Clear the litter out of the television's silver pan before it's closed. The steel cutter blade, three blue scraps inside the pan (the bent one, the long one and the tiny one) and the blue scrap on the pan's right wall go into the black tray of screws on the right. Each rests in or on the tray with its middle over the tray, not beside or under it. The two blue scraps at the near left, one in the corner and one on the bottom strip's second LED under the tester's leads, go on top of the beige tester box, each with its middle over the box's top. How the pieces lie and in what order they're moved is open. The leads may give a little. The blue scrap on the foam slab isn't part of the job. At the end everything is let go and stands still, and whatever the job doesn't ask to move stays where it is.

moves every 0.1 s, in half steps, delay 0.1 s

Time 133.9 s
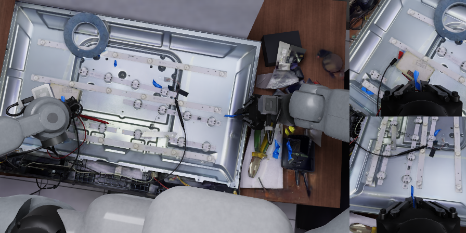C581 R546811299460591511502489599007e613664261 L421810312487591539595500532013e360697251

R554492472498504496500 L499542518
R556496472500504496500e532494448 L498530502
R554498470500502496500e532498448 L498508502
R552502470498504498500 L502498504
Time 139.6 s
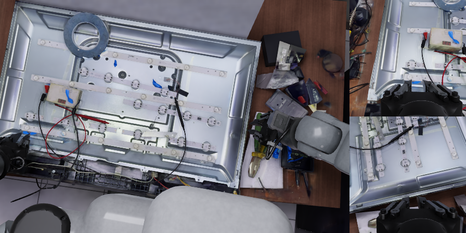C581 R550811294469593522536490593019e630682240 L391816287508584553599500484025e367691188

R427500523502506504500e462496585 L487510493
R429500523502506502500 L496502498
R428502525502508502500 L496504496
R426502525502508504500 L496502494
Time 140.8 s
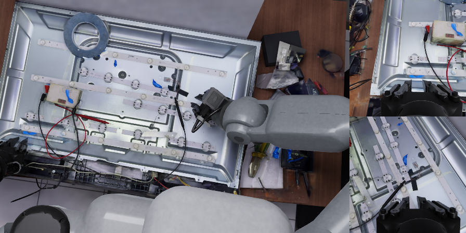C581 R510811312469588535558488581019e606690276 L390817286508585553599500485025e370694184

R432500527502508502500
R451500513
R459502511502502504500
R463502515502504502500
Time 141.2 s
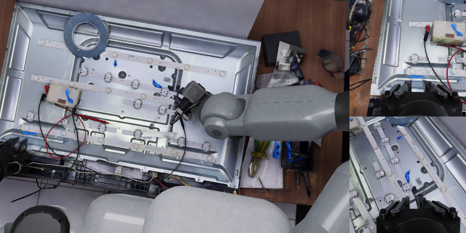C581 R500811317469587538561488578019e598692283 L390817286508585553599500485025e370694184

R463502511500504502500
R466500508500504502500
R480500503
R482500503
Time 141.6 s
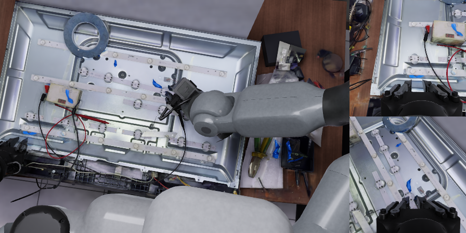C581 R495811319470587539564488576019e594694285 L390817286508585553599500485025e370694184

R484500505502502500500
R484500505
R482502501
R484502503
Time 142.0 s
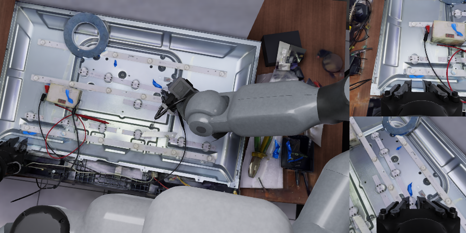C581 R493811320470587540565487575019e592695287 L390817286508585553599500485025e370694184

R486502503500502502500
R486500503
R490500501
R492500499
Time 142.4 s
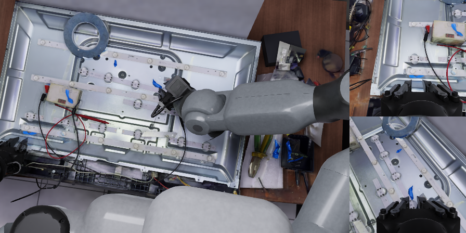C581 R491811321470586541566488575019e590696287 L390817286508585553599500485025e370694184

R496502498
R496502498
hold
R496500496
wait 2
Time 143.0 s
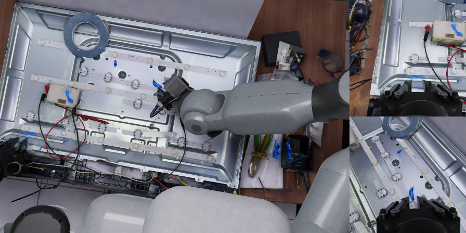C581 R490811321470586541566488575019e590697288 L390817286508585553599500485025e369695185

hold
R493516509 L501514512500500500524
R485528517 L503526520500502500524
R487524513 L503520518500502500517
R491522509500498500500 L501520512500500500505
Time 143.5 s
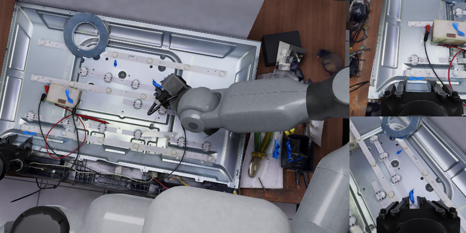C581 R488814323470586541566488574019e588699289 L390820289508585552599500484048e368697188

R491522509 L503520514
R493522509e496526500 L503520512
R492518507500498500500e500526498 L503516512
R494514506 L501512508500502500500e488496525
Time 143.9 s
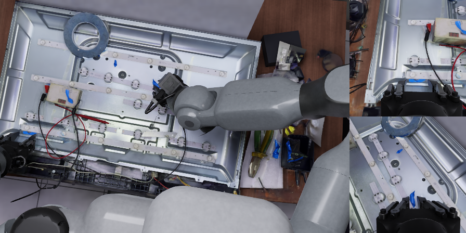C581 R487818324469586540564488575019e586702289 L390824291508585552599500484049e366699191

R498512506 L502508506e490492523
R496510504 L500510500
R496510502 L500512500
R496512504 L500512502
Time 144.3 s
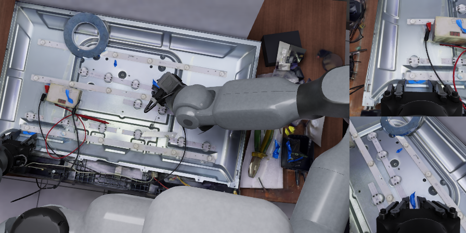C581 R486820325469586540565488575019e585705289 L390826292509585552599500483049e364699195

R498512502 L500508504
R500508500e504514496 L500506500
Re506512496
R504504500
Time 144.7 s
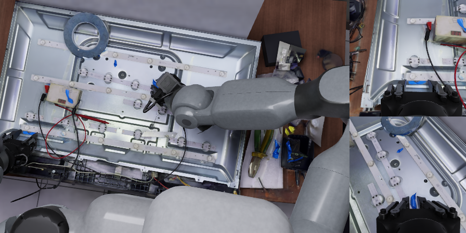C581 R485821326469586540564488576019e585706290 L391827292509584553599500483049e364700196

R504502502
R504502502
R504502502
R504502502
R504502502
R504502502
R504502502
R504502502
R504502500
R504502500
R504504500500500498490 L500502498500500500485
R502504500500500498490 L500502498500500500486
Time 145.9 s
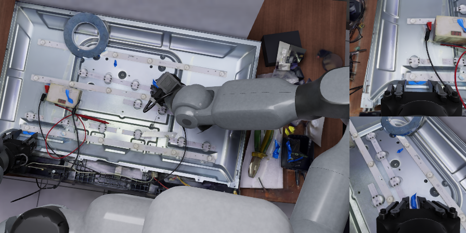C581 R485821326469586540564488575016e585707289 L390827293508584553599501484045e364700196

R502504498500500500493 L502500498500500500489
R500504498 L504500496
R500504498 L504500496
R500504498 L504500498
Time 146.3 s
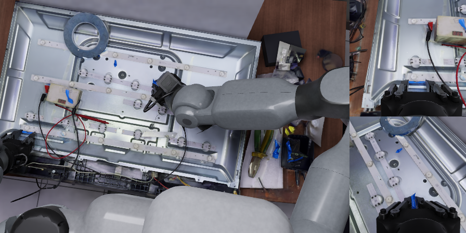C581 R486821326469586541565488575012e585707289 L390827293508584553599501484039e364700196

R500504498 L504500498498500500506
R500504498
R500504498
R500504498
R500504498
R500504498
R500504498
R500504498
R500504498
R500504498
R500504498
R498500502 L502484498
R496498506 L502468498
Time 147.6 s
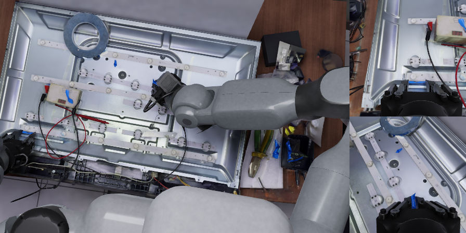C581 R486821326469586541565488575012e585706289 L391826292508585552599501484039e364699194

R497482508 L503448508508498499500
R496468506 L506430522516496499500
R510448495500498500500 L518434533520494499500
R521438483498496500500 L527442544524494498500
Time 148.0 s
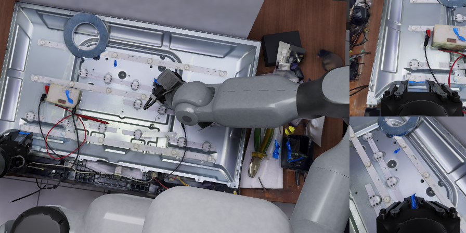C581 R487818326470587539564488576012e588703288 L391817292507582557599501487039e367698188

R538450475498498498500 L538454553524494498500
R548464471498498500500 L540466557522492498500
R533480478 L531478542516496499500
R537486479498498500500e521460486 L531482544516498499500
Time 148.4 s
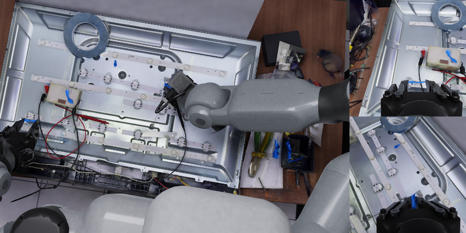C581 R497812321471588537564489576012e595696285 L398811300505574567600501492039e369702186

R544488473498498498500e523452484 L536480556522494498500
R558488470498498496500 L546480563524494498500e497556518
R556490468 L548486561522494498500e498562522
R558492468498498498500 L546492561522494496500
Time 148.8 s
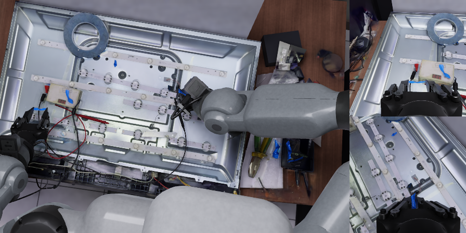C581 R508811315473590535562489577012e601690280 L405810310501565576600502497038e368710190

R558492468496498498500e536462465 L544500559520494497500
R556490470496498498500e534458466 L523520537512496499500
R558490472 L507532520506500500500
R558490470498498498500 L495520510
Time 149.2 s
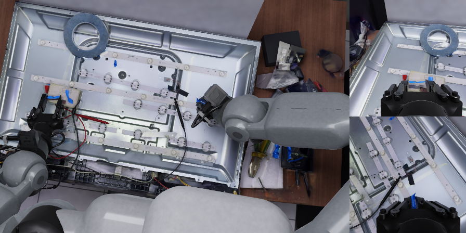C581 R520811309475591532561490578012e609685273 L411815316501559581600500499038e367719195

R558492466496498498500 L495500512
R558490470498498498500e529462458 L495492512
R558492468498500498500e527460456 L495492510
R558490470498498498500 L495492510
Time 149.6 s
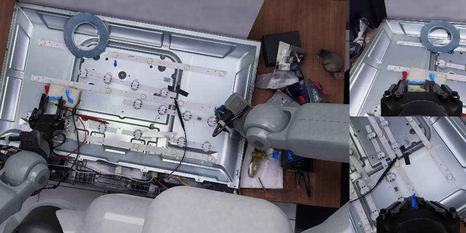C581 R533811302477593529560490579012e616680263 L411815316501559581600500499039e367720196

R556492470496498500500 L495492510
R558492472496500498500 L497492508
R558492472e521466450 L498494506
R554492472498498500500e517464453 L500496504
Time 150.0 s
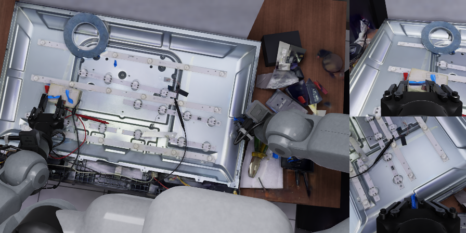C581 R546811295478594526560492580012e622675253 L411815317500558581600500500038e367721196

R558494470498496498500 L500496502
R558496474498498498500
R556500470498500498500
R554504474498500498500e509478461
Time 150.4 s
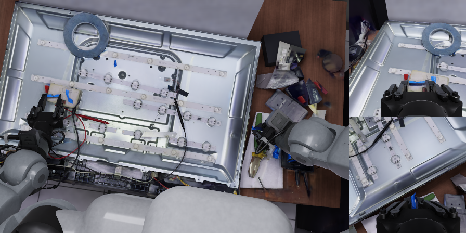C581 R559812289480595523558493581012e626671244 L411814318500558582600500500039e367721196

R552506472498500498500e504476468
R558510476498498496500
R556512476
R556516476498498498500
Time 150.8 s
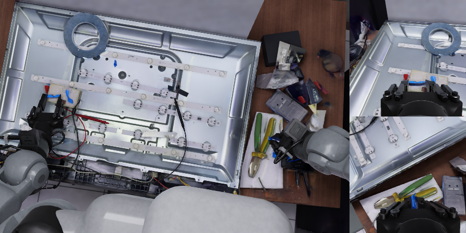C581 R571815282482596520557494582012e628668237 L411814317500558582600500500039e367720196

R554518476496498498500
R555520478498498498500e515512459
R555522478498500496500e519518453
R550522476
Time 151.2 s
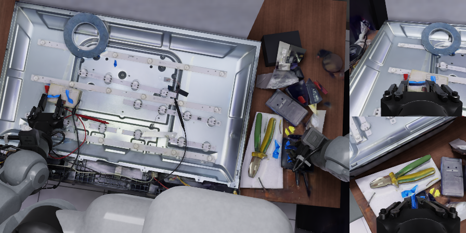C581 R583820276484597516556495583012e629669231 L411814317500558582600500500038e367720196

R547520481498498500500
R531512488
R520516497500500498500e511522481
R514524497e514534477
